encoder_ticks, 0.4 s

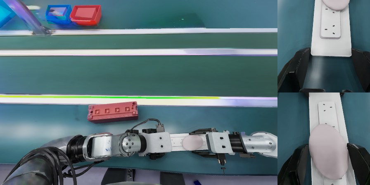R joints -58 -82 113 10 33 -50 26, 130 -177 17, -2 74 -68, 100 3 0, 51. L joints -35 34 -65 -37 -32 56 0, 122 -69 10, 8 -72 -69, -99 -12 1, 56. Camera 109 2 456, 42 5 -91, 7 -100 -3
1388,1111,3328,2163,2420,1479,2342,51,1646,2439,1305,1630,1680,2689,2044,56

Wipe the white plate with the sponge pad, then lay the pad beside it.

1450,1153,3330,2389,2520,1315,2449,44,1646,2439,1305,1630,1680,2689,2044,49
